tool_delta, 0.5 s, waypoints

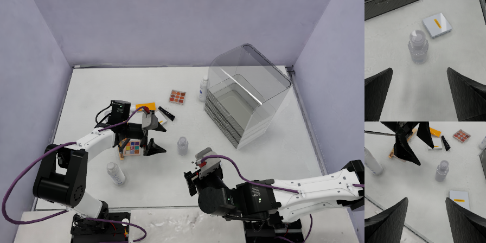R 39 715 268, -51 31 80, 84 -2 54, 57. L -66 831 429, 95 30 3, 5 -3 -100, 86. Camera 951, 0 85 52, 100 -1 0

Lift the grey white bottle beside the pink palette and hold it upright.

R500500500500500500499 L448490590479503507500
